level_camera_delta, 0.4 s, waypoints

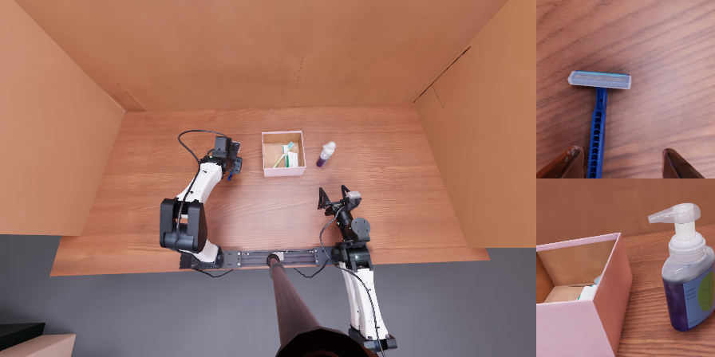R 248 726 212, -21 13 97, 96 21 18, 91. L -151 817 361, 11 90 41, 98 -2 -22, 37. Camera 894, 0 94 33, 100 0 0

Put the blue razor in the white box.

R500500500500500500500 L486533500502509502500
